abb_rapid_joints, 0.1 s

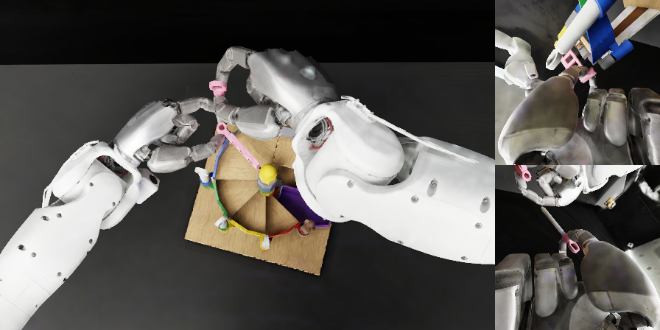R joints 105 -33 -12 102 -53 -22 -31, 494 75 356, 10 70 -71, -99 17 3, 11, tips -44 -85 192, -42 -103 193, -26 -77 96, -8 -80 90, 10 -86 79. L joints 44 -45 34 80 -72 -3 24, 482 76 208, 1 -96 -28, 100 1 -1, 11, tips -43 86 189, -43 107 191, -25 79 99, -6 81 93, 14 87 84. Camera 260 33 1030, 20 0 -98, 2 -100 0
T_ROB_R: MoveAbsJ [105.2,-32.7,-12.3,102.4,-52.8,-21.8,-31.4], vmax, fine, tool0;
T_ROB_R: g_MoveTo 11.2;
T_ROB_R: Set_thumb [-44.4,-84.8,191.8];
T_ROB_R: Set_index [-42.3,-103.2,192.7];
T_ROB_R: Set_middle [-26.4,-77.1,95.7];
T_ROB_R: Set_ring [-8.2,-80.0,90.3];
T_ROB_R: Set_little [10.0,-86.2,79.2];
T_ROB_L: MoveAbsJ [44.2,-45.1,34.3,80.3,-72.0,-3.3,23.8], vmax, fine, tool0;
T_ROB_L: g_MoveTo 10.6;
T_ROB_L: Set_thumb [-42.6,86.4,189.1];
T_ROB_L: Set_index [-43.3,106.6,191.5];
T_ROB_L: Set_middle [-24.8,79.5,98.5];
T_ROB_L: Set_ring [-5.6,81.1,93.1];
T_ROB_L: Set_little [13.8,86.8,83.6];

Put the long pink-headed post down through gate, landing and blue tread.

T_ROB_R: MoveAbsJ [100.8,-31.1,-15.8,100.7,-55.5,-25.8,-28.6], vmax, fine, tool0;
T_ROB_R: g_MoveTo 0.0;
T_ROB_R: Set_ring [-8.3,-80.1,90.2];
T_ROB_R: Set_little [9.9,-86.3,79.0];
T_ROB_L: g_MoveTo 0.0;
T_ROB_L: Set_thumb [-42.9,85.8,189.5];
T_ROB_L: Set_middle [-24.8,79.4,98.6];
